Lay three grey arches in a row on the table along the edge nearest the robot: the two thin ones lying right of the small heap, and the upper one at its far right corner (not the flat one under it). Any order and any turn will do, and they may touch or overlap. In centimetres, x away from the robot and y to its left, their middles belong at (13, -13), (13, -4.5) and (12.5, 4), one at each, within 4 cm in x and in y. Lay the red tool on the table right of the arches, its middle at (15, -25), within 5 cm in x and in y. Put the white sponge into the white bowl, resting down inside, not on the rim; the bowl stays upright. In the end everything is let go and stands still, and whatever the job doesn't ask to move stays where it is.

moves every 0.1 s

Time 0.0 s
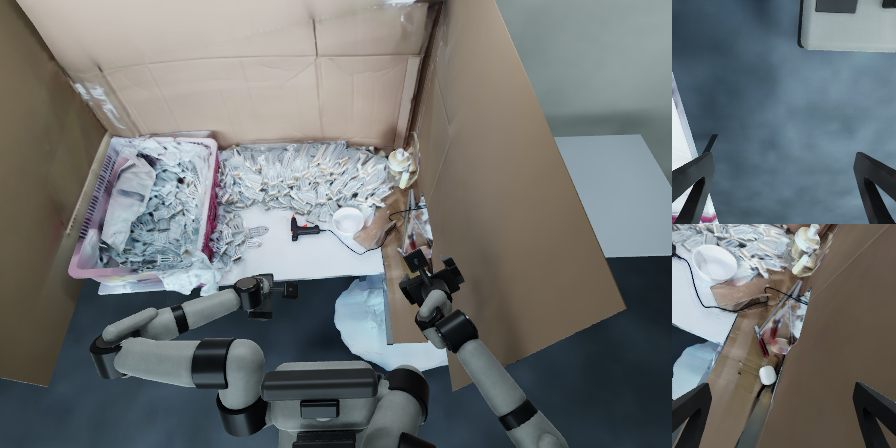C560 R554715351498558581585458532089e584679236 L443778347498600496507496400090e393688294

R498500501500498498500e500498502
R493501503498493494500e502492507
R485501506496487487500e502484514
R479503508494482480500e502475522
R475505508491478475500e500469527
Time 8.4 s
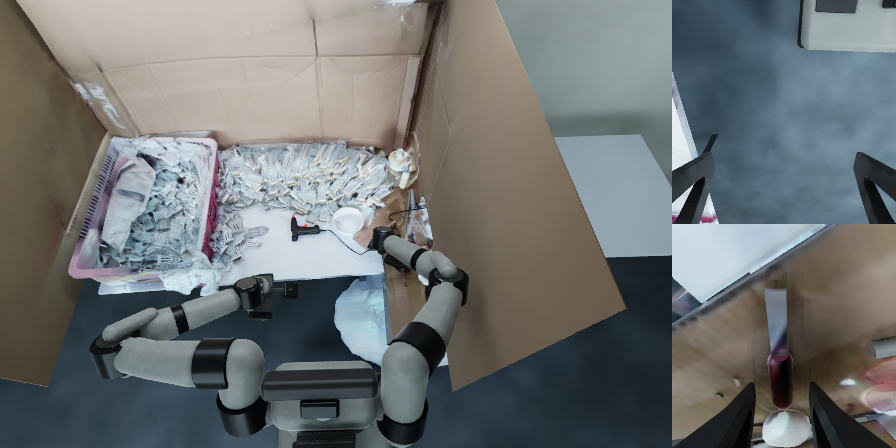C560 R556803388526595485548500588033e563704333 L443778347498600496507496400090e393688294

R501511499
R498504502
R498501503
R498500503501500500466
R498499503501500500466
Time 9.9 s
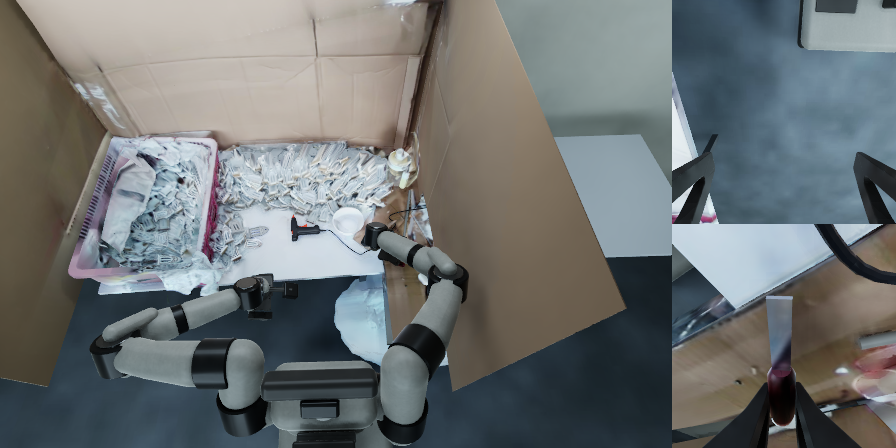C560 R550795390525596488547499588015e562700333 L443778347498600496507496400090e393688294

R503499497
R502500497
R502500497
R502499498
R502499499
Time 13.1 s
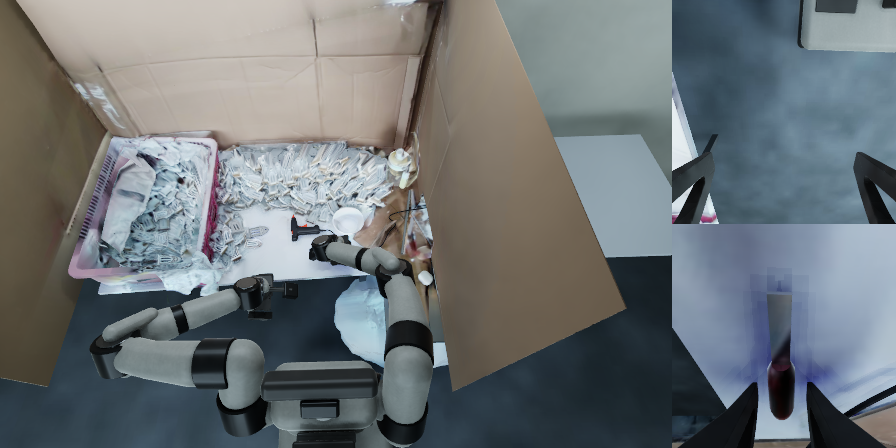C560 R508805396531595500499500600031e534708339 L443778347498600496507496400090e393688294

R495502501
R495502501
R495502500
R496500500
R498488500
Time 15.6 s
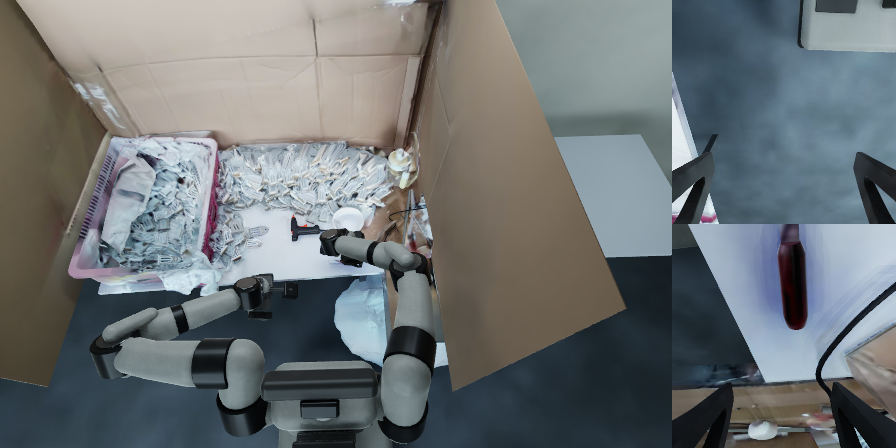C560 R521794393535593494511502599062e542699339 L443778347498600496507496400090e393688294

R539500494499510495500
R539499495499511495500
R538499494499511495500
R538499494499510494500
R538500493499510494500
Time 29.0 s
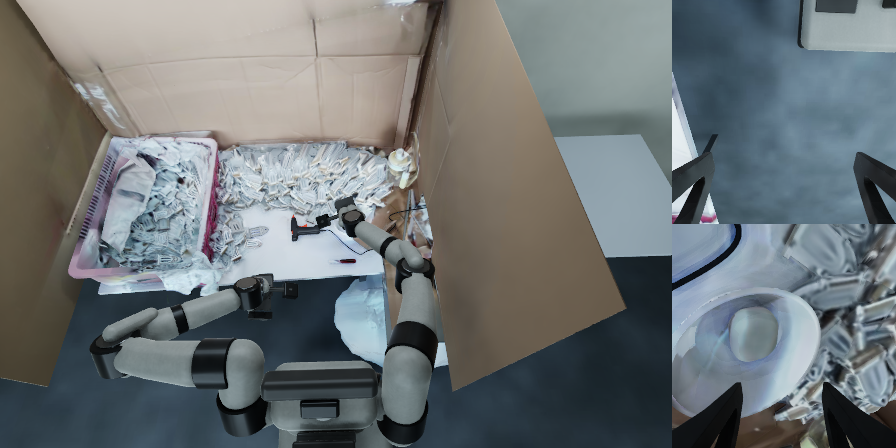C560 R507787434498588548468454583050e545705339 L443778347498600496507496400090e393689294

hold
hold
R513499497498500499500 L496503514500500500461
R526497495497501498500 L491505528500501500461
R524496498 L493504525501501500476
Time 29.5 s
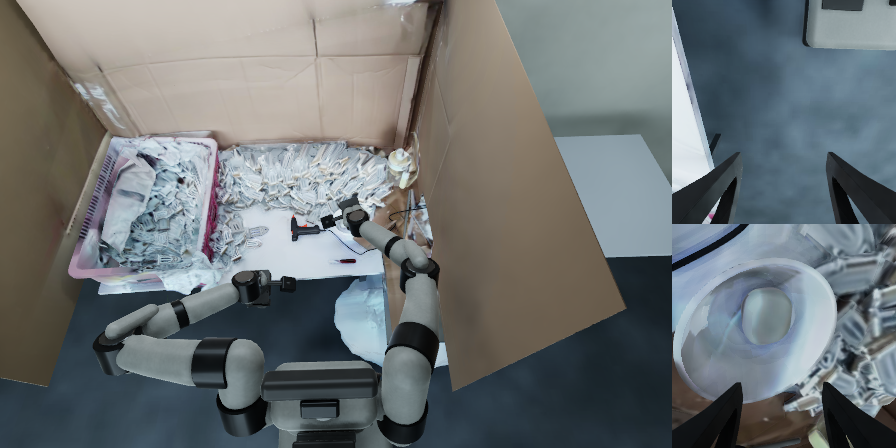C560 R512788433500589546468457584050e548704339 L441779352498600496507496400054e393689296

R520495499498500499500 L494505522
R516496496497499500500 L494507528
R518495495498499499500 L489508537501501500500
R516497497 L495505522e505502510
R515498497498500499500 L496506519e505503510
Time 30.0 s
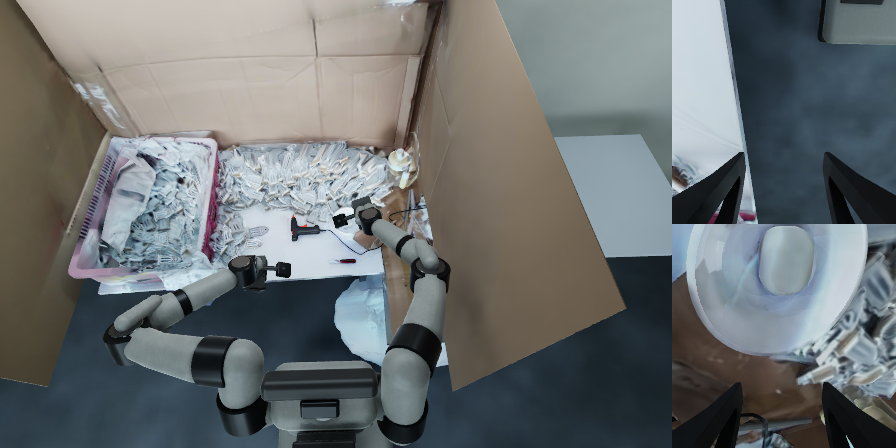C560 R523786432503590543469460586050e553701337 L436782366498600497505497400050e395693302

R516497496 L494505528
R521495496497499499500 L491505537501501499500
R517497498 L496505522
R515497498 L495507519
R517497497498499500500 L493507527
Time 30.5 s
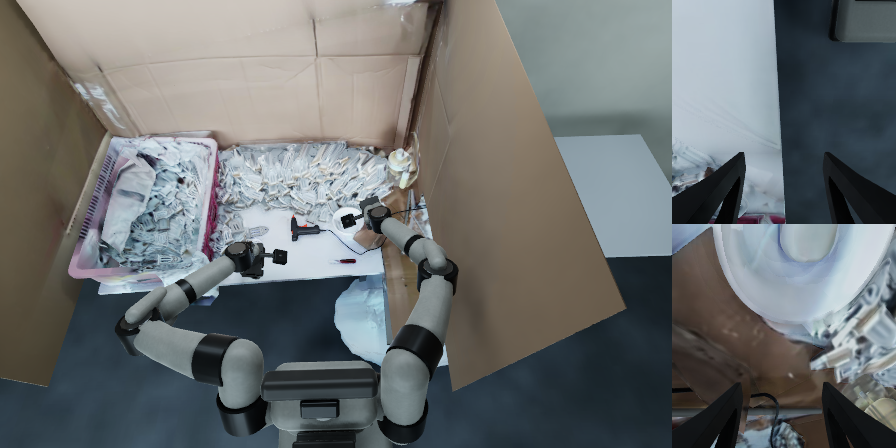C560 R531785430504592539468464588050e557698336 L432785379499600498504498400050e398697307

R525496496497500499500 L489508535501501500500
R516496498 L496504522
R515496498499500499500 L497506520
R517497497498500499500 L494507528499502499500
R523496496498500499500 L490508535
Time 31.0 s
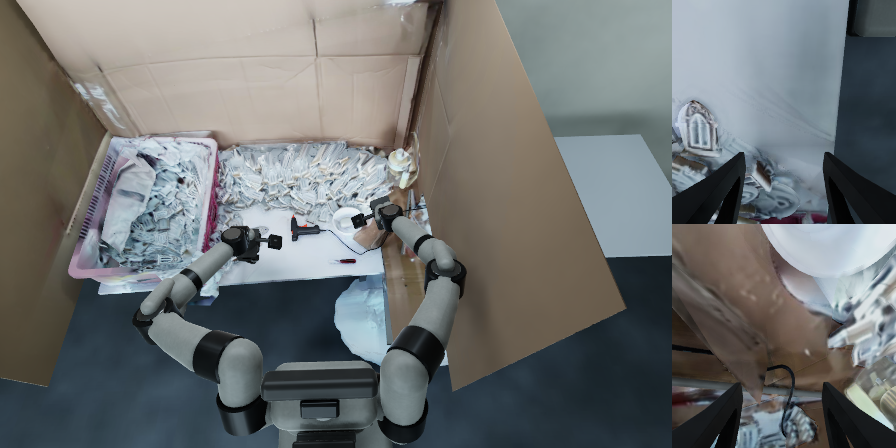C560 R539784429506593536468468589050e560697334 L428787392499600499503499400050e402702313

R515496498 L496506520
R506498499 L499507519500502499500
L496506525
R498500500 L492506526
R498499500 L495506520
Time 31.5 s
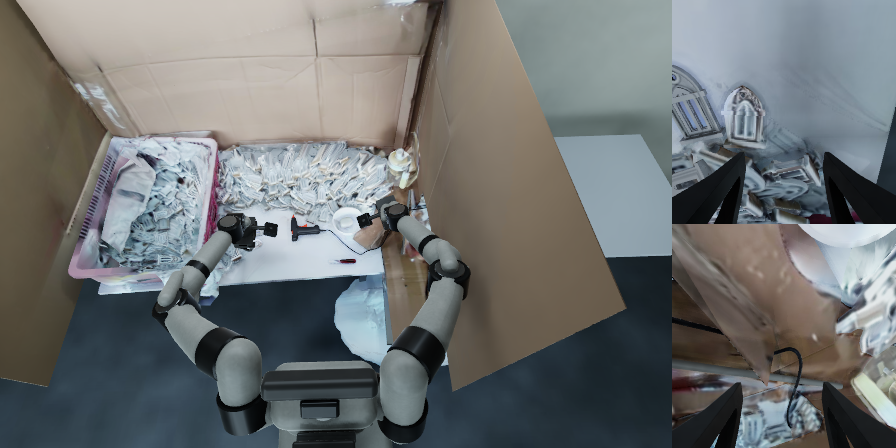C560 R544784428507593535468469590050e562696334 L422789406499600500502500400050e409708321

R497499500 L501505511
R498499501 L501507508
L499508508
L498509507500501500500
L500508505
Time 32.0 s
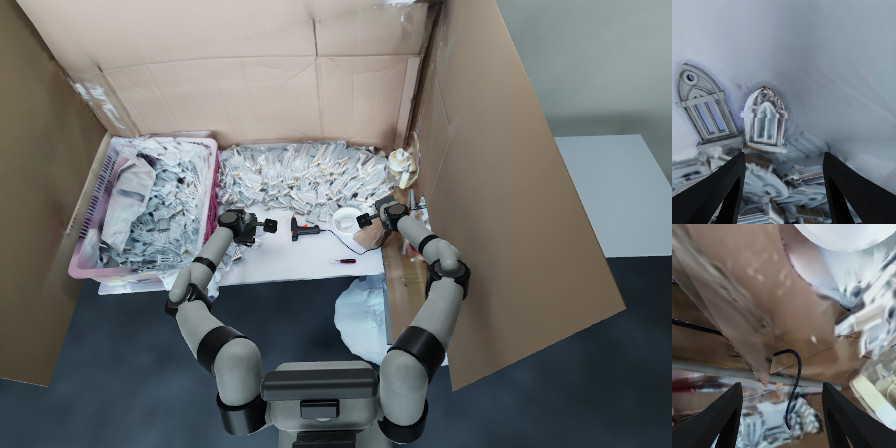C560 R543783428506593535468469589050e562696334 L421792411500600499501499400050e414711325

L500506505
L499505505
L500505504
L500505504
L500505504
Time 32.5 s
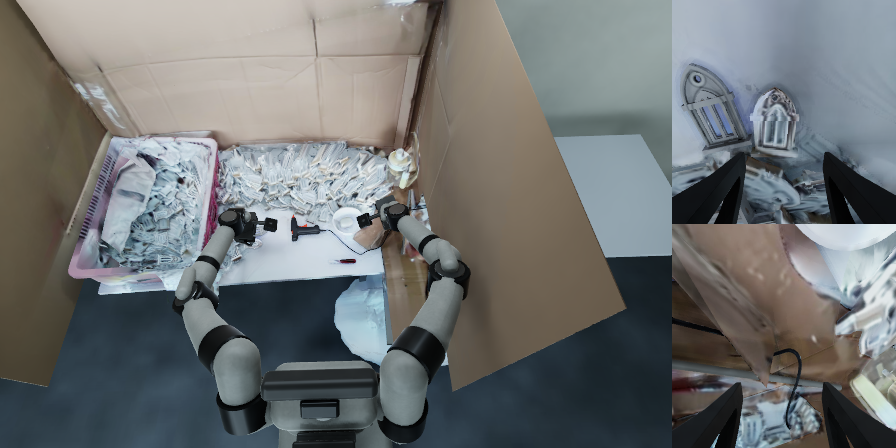C560 R543783428506593535468469589050e562696334 L421794413500600500501500400050e416712327

L500504503
L500503501
hold
hold
hold
L502508500
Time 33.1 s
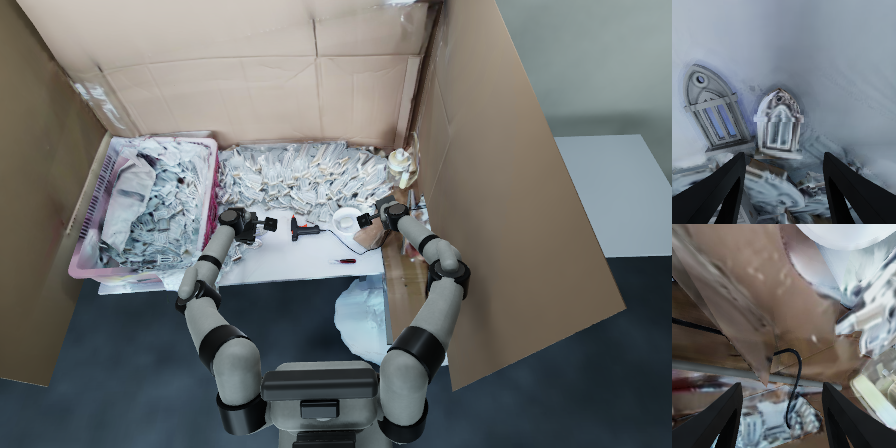C560 R543783428506593535468469589050e562696334 L421795414500600500500500400050e418713328

L506513500500502500500
L508515499
L506509500
L502506501
L501506502
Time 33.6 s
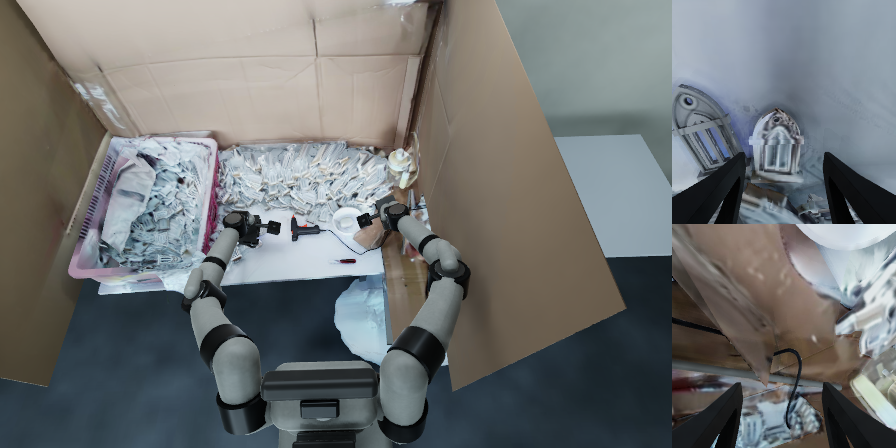C560 R543783428506593535468469589050e562696334 L423800413500600499499499400050e420715329

L501507501
L502507500
L501506500
L501505501
L501506501
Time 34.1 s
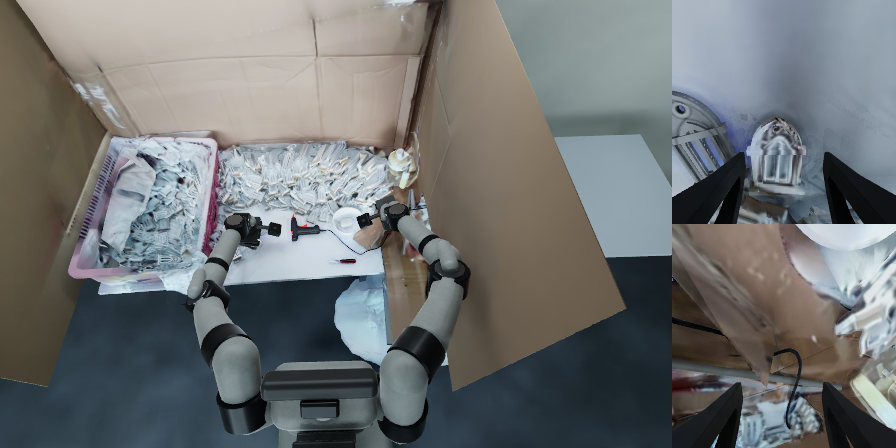C560 R543783428506593535468469589050e562696334 L423803414500600499499499400050e422717329

L502505501
L501503500
hold
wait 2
L500503502
L500507502
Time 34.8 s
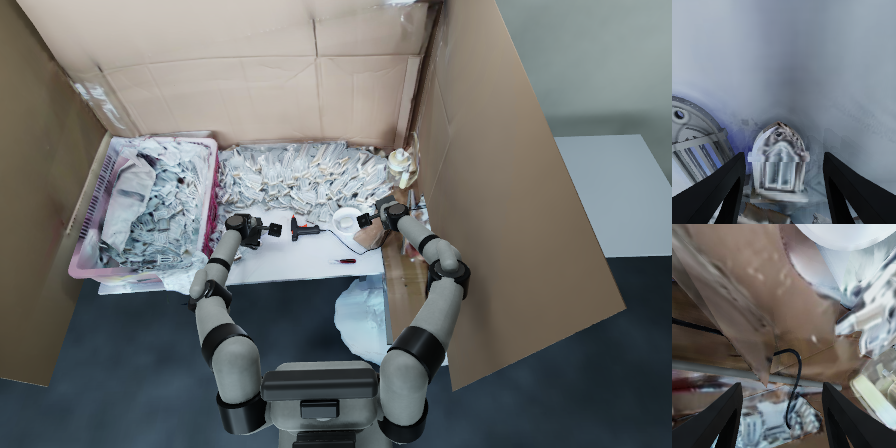C560 R543783428506593535468469589050e562696334 L423804414500600499499499400050e423718330

L500509501
L502510500
L502506500
L501503500
L501501500500499500495
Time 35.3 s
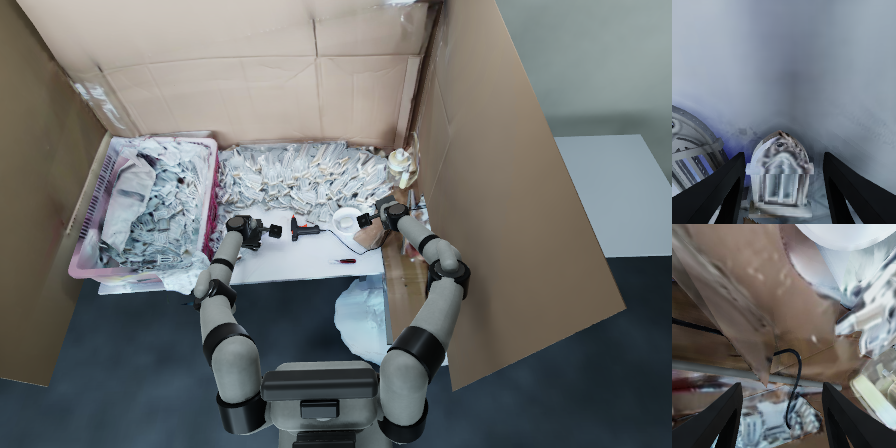C560 R543783428506593535468469589050e562696334 L423807414500600499499499400049e425719331

L501501500500499500495
L501501500500499500491
L501501500500499500491
L501501499500500500491
L500501499500500500494
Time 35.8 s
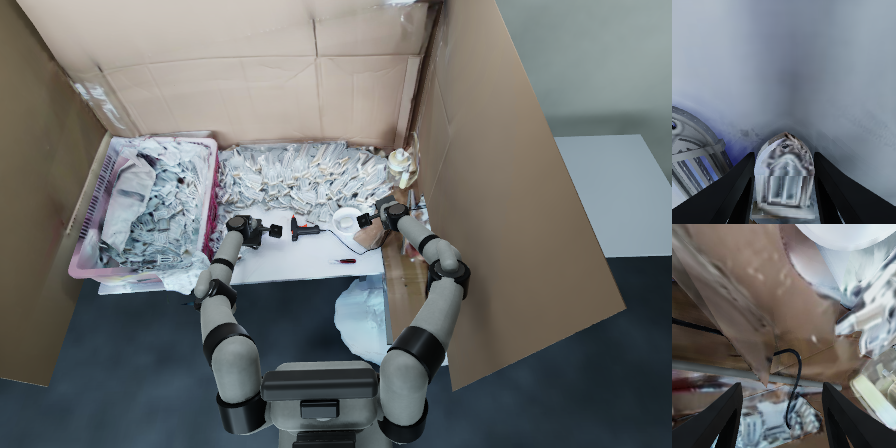C560 R543783428506593535468469589050e562696334 L423807414500600499499499400037e425719331

L499501500500499500495
L500501500500500500495
L503490498500500500506
L506480497
L507471498
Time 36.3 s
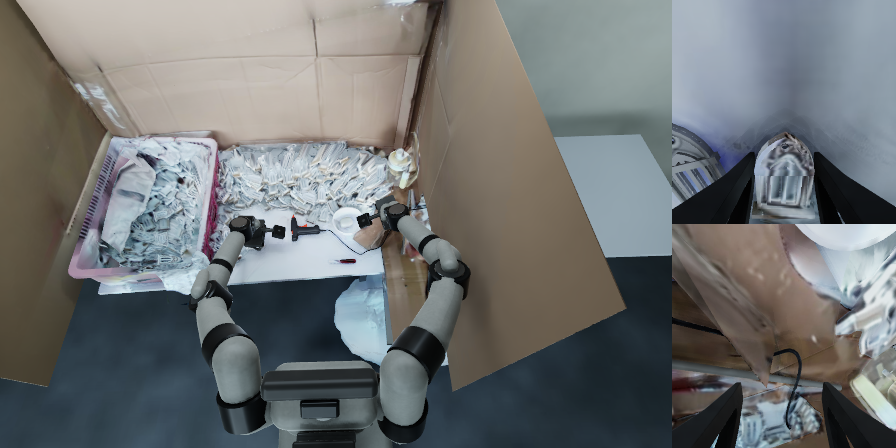C560 R543783428506593535468469589050e562696334 L426806413500600499498499400037e423718330

L502466501
L498478501
L498492499
L499500497
L500500498
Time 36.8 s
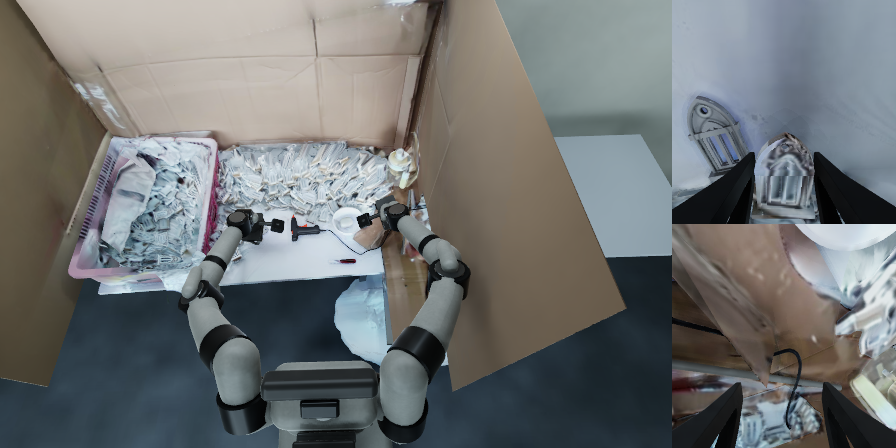C560 R543783428506593535468469589050e562696334 L426797414500600501499501400037e418714328

hold
hold
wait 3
L507501486500495500500
L513503472500490500500
L507503479501493500500
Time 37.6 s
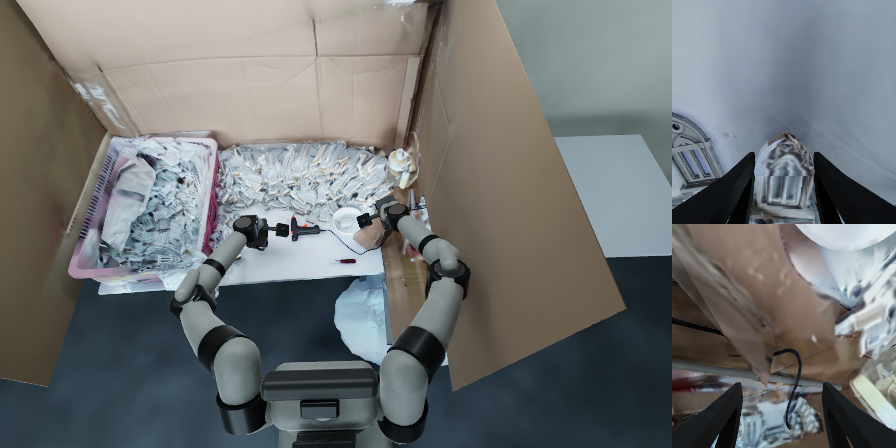C560 R543783428506593535468469589050e562696334 L432797407501600499506499400037e414713325

L502503480501492501500
L505503474501488501500
L513504471500490500500
L511511477500492500500
L507517481501493500500
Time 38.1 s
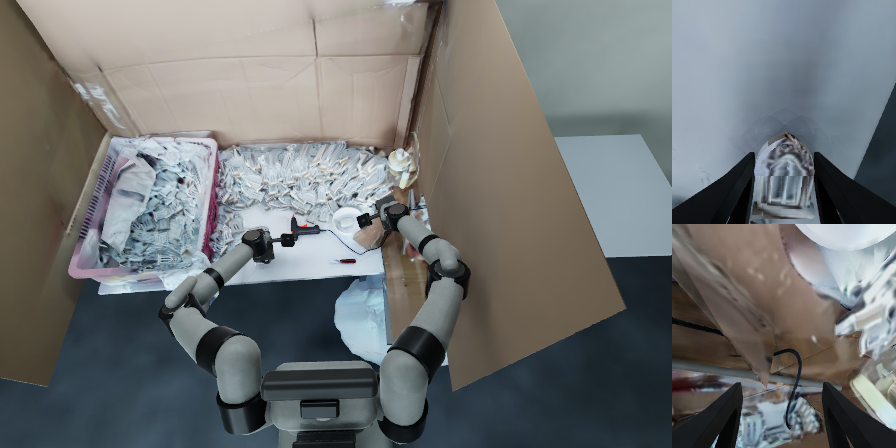C560 R543783428506593535468469589050e562696334 L436800396501600500523500403037e409714320

L501520488501495501500
L499521494
L499512501
L499506503
L499501504501501500516
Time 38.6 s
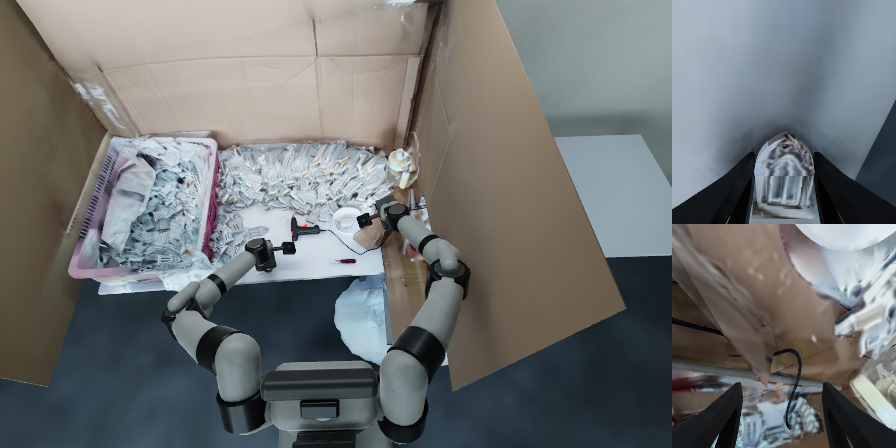C560 R543783428506593535468469589050e562696334 L437807392500600498526498403037e409717319

L498500504501501500516
L498500504501500501510
L498500504
L499500503
L499500502
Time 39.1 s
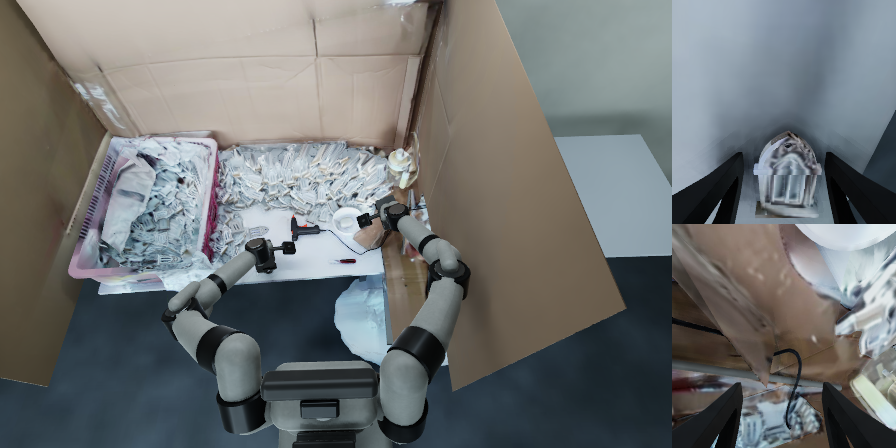C560 R543783428506593535468469589050e562696334 L436807392500600499525499403052e409717319

L499487502
L499475501
L501467501
L500467500
L500483496
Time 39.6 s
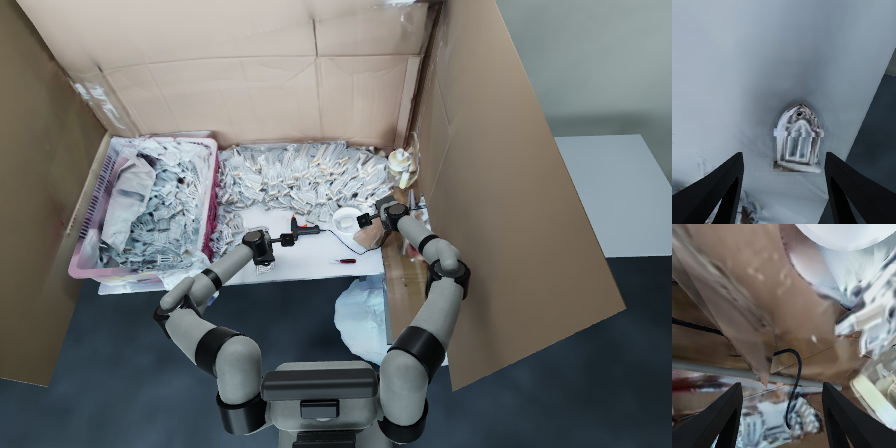C560 R543783428506593535468469589050e562696334 L436795395499600502525502403052e408711319

L500495495
L501502494
L502502494
L502502494
L503502494
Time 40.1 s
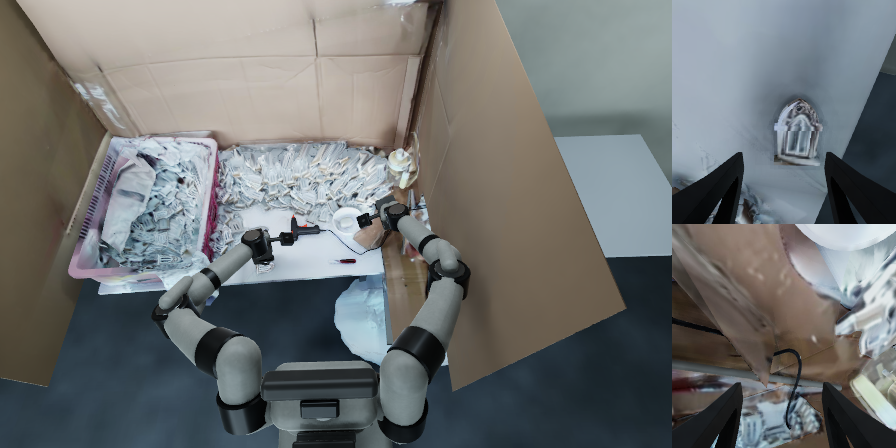C560 R543783428506593535468469589050e562696334 L436794394499600501525501403052e407710318

L501501496
L501501498
hold
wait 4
L496495508503493499505
L491491516506486499505
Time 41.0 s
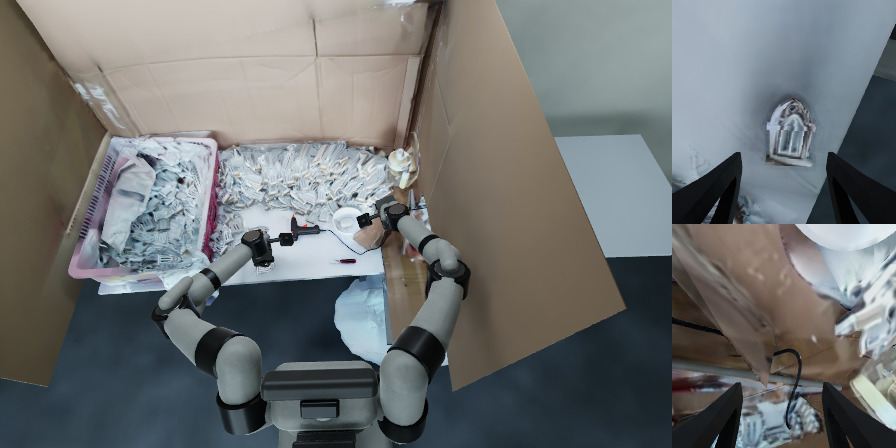C560 R543783428506593535468469589050e562696334 L435794394500600501532501405055e407711318

L487488523509483499500
L487488524509482499500
L489490522509482499500
L489492520508482499500
L488493520508482499500
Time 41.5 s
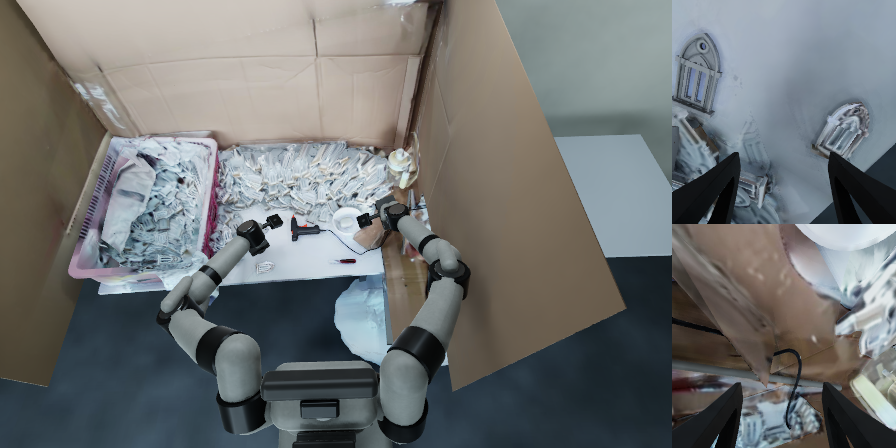C560 R543783428506593535468469589050e562696334 L429789403499599515558513419056e408714319

L487493522508482499500
L487496520507482499500
L487498519507482499500
L488500519508482499500
L488501519508482499500
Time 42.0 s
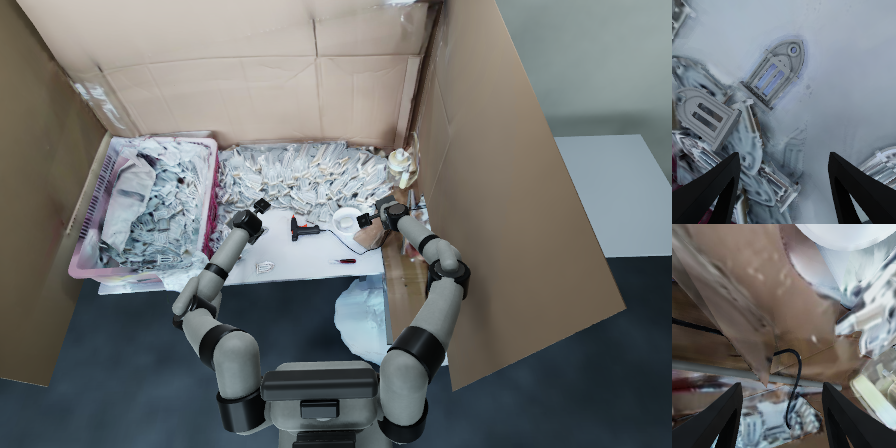C560 R543783428506593535468469589050e562696334 L422785414493596528580522444056e413722322

L487504518507482499500
L487506518507482500500
L486507518507482500500
L487508518507483499500
L487508518507483499500
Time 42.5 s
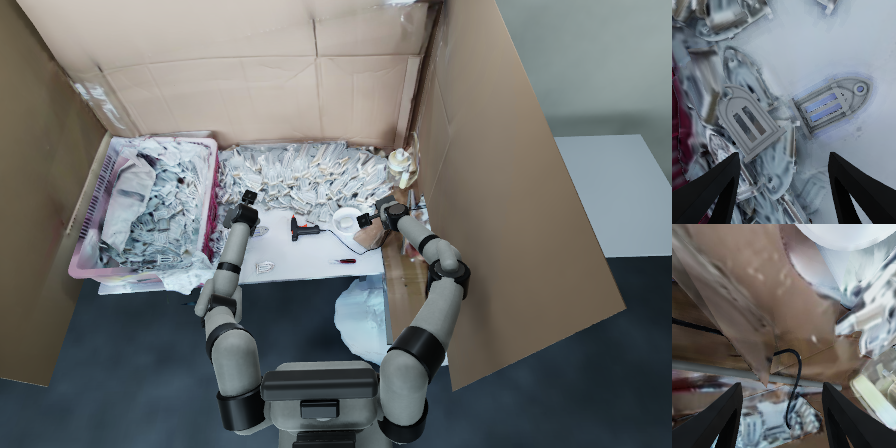C560 R543783428506593535468469589050e562696334 L413787423484591537595525479056e425731327

L488508519507484500500
L496505513505490500500
L498503510505491500500
L492500513506489501500
L491504510505490500500e515487511
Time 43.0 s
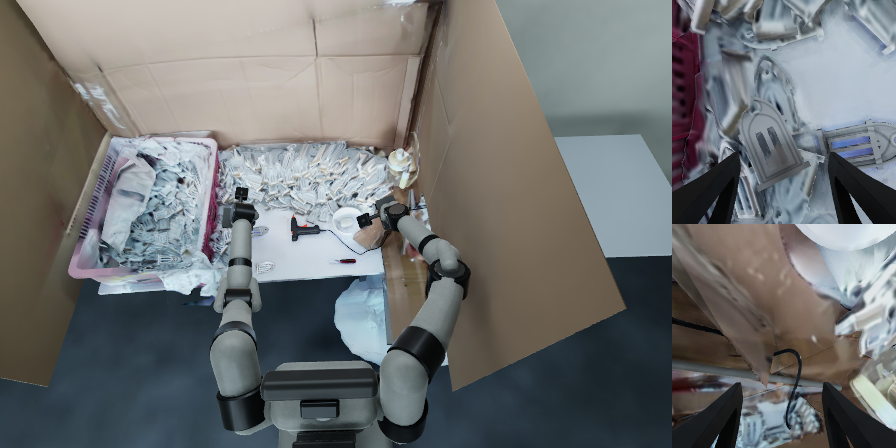C560 R543783428506593535468469589050e562696334 L409791429476588541597526502056e436732332

L498501507503495500500
L498500506502497500500
L495501505502498501500
L495503502
L495503501501498501500
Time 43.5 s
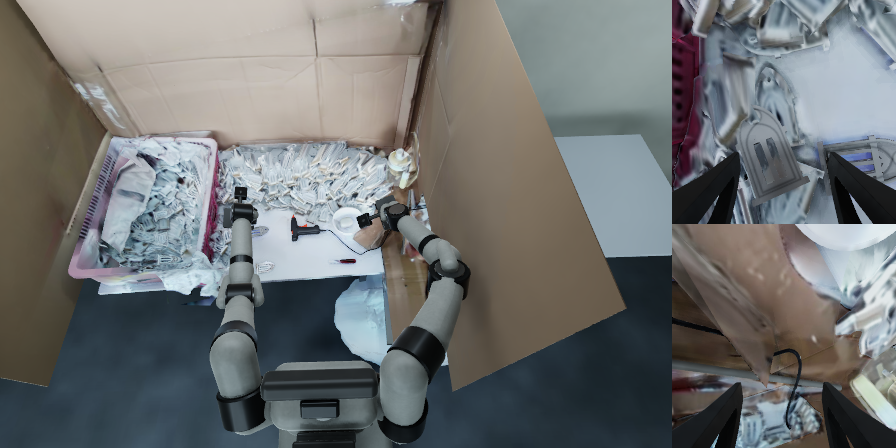C560 R543783428506593535468469589050e562696334 L408792430475587542597524507056e438729334

L494504501501497501500
L495504501
L496500503
L496498503
L497498502
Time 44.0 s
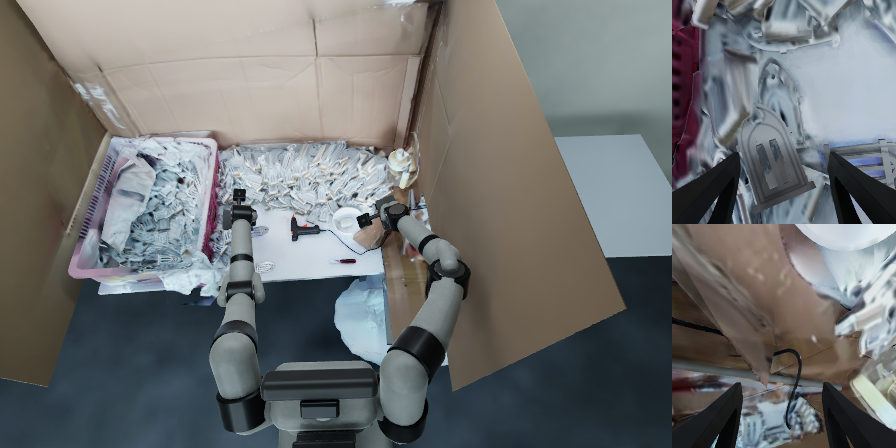C560 R543783428506593535468469589050e562696334 L407794430474587542597524509056e439727335

L498499501
L498498502
L497498502
L497498502
L498498501
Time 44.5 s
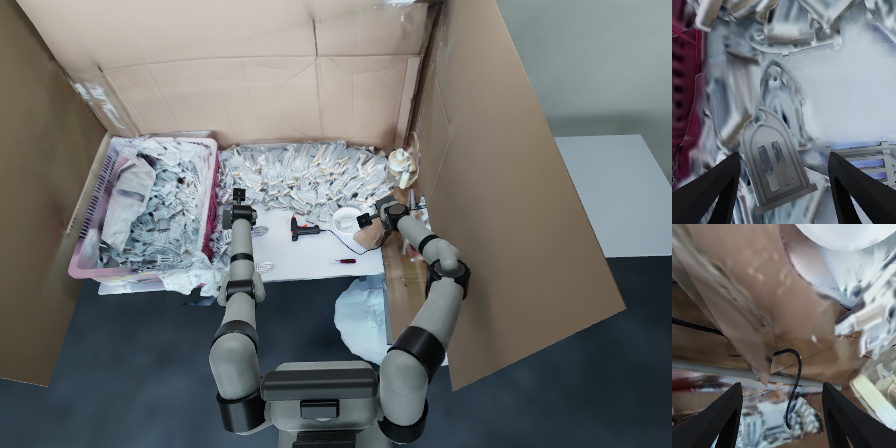C560 R543783428506593535468469589050e562696334 L407794431474587542597525509056e439726335

hold
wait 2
L499502500
L498504499500499501500
L498506499
L499505500
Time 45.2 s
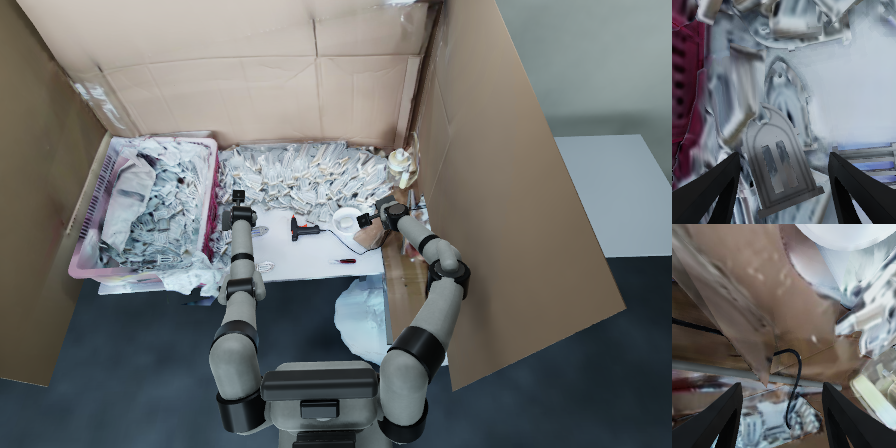C560 R543783428506593535468469589050e562696334 L406796430472587541596526510056e439725336

L500502501
hold
hold
hold
hold
hold
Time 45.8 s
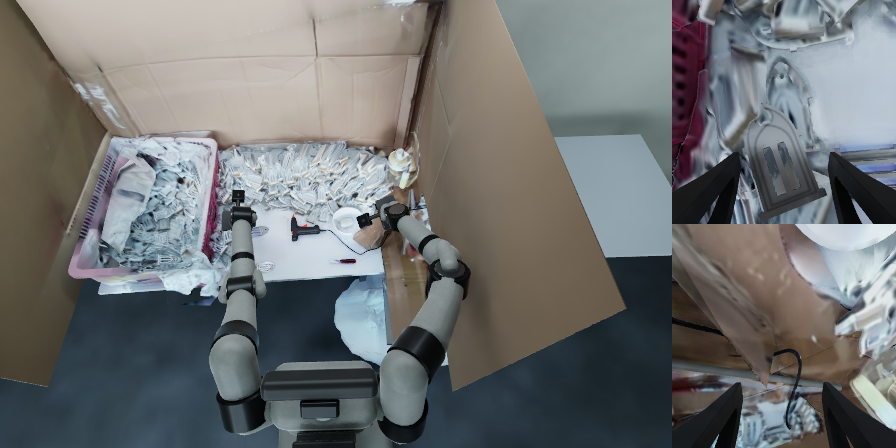C560 R543783428506593535468469589050e562696334 L405796430472586542596526510056e440724336

hold
L500502499
L500504499
L499505498
L500506497
L499506496
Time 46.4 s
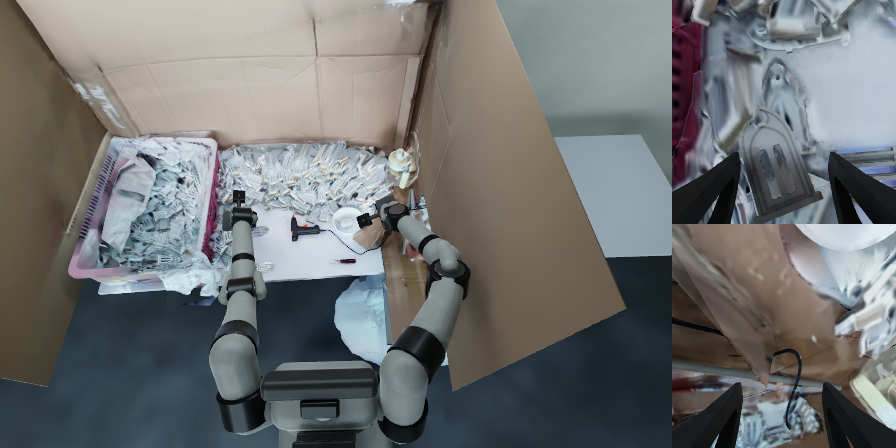C560 R543783428506593535468469589050e562696334 L406797431473586543596526510056e440725336

L500506494
L498504493
L499504493
L499505493
L499505493
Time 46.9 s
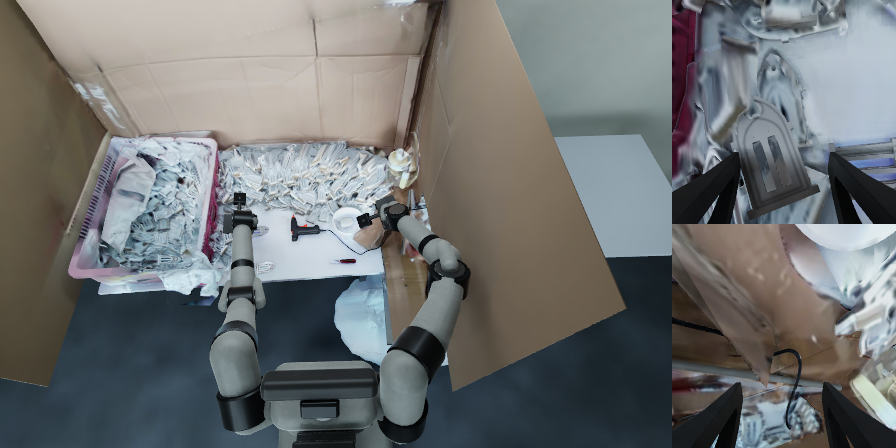C560 R543783428506593535468469589050e562696334 L406798429473586543596525510056e438731333

L499503495
L499503496
L499503496
L499503497
L499503497
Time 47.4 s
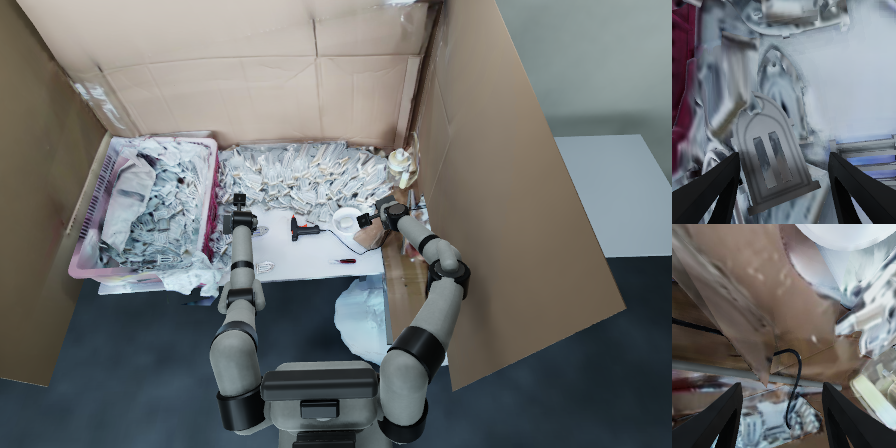C560 R543783428506593535468469589050e562696334 L406798428473586543596525510056e438733332

L500501498
hold
L499502498
L499502499
hold
L500500499
L500500498
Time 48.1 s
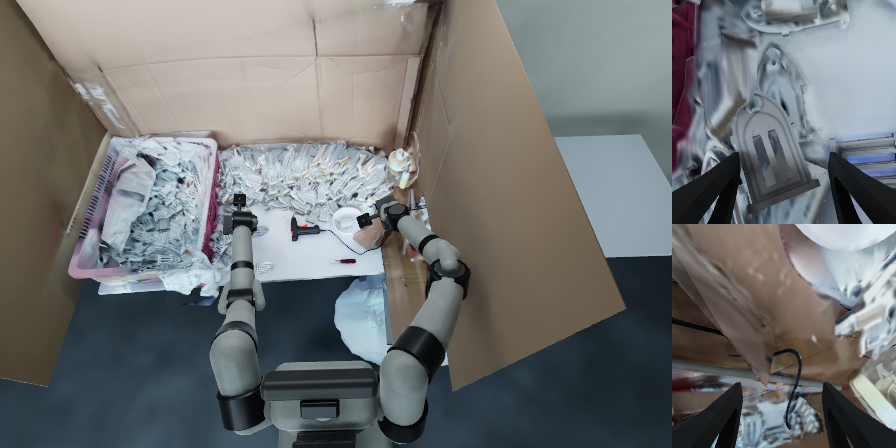C560 R543783428506593535468469589050e562696334 L406798428473586542596525510056e438733332

L500501497
L500501497
L500501498
hold
hold
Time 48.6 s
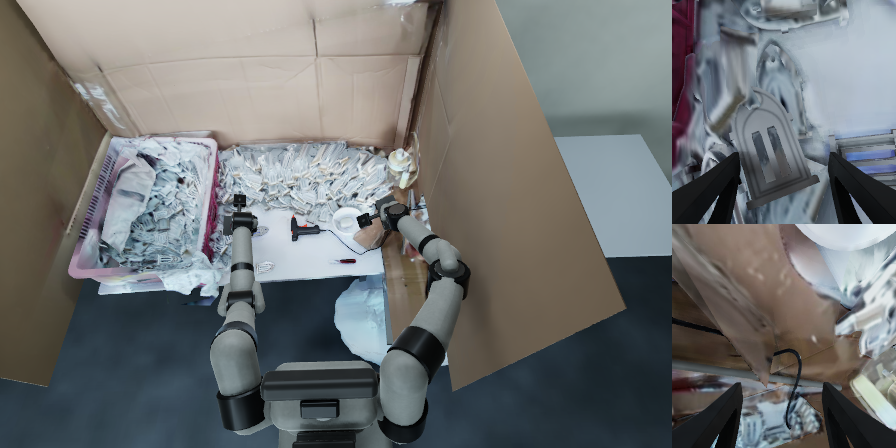C560 R543783428506593535468469589050e562696334 L407798427473586542596525510056e438735331

hold
L500499499
L499499499
L499500498500499500495
L498500498500499500495
L499500499500500499494
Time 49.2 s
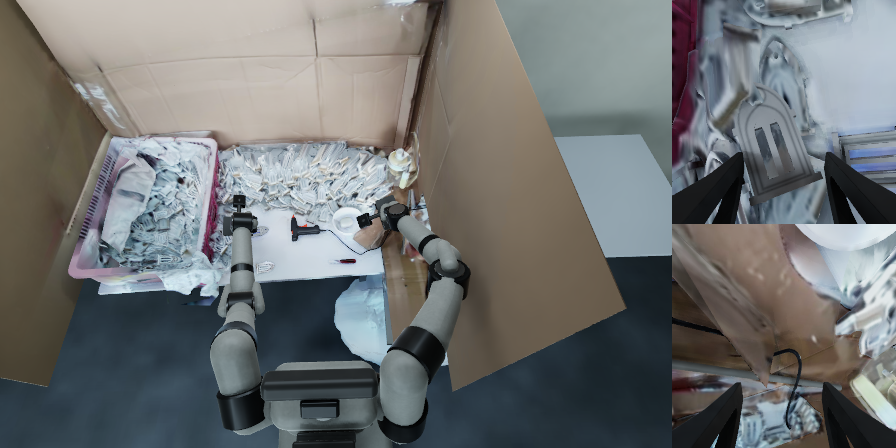C560 R543783428506593535468469589050e562696334 L406798427472586542596526511051e437735331

L501500500500500499494
L501500500500500499495
L502500500
L503500500
L502500500
